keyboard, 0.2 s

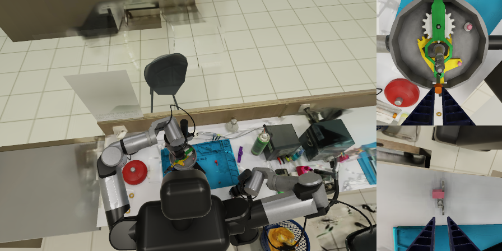R 235 1263 279, -15 99 -6, -94 -16 -31, 19. L -94 1070 432, 1 100 0, 63 -1 -77, 12. Camera 1323, -2 86 51, 100 2 0

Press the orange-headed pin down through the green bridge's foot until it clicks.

L> f3 x12
